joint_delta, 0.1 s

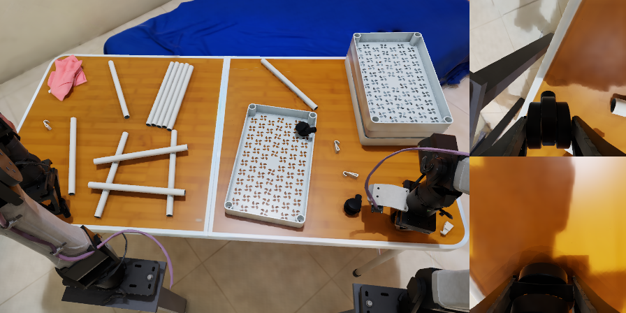R joints -4 84 33 -39 0 -82, 194 -324 15, 0 0 -100, 98 -20 0, 39. L joints 48 98 59 -68 -5 -70, 133 478 71, -26 -15 -95, 85 43 -30, 32. Camera -78 0 731, 49 10 -87, 11 -99 -5

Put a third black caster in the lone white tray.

R500500500500500500493 L539474508542559613496
